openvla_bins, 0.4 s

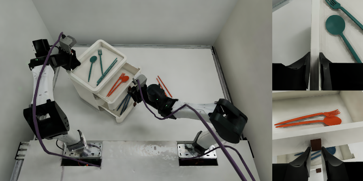R -27 1 904, -72 -44 55, 67 -63 38, 18. L -307 -151 887, 48 -35 81, 83 48 -28, 16. Camera 964, 2 -50 -87

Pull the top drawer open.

135 132 125 128 128 128 0 128 128 127 129 128 128 0
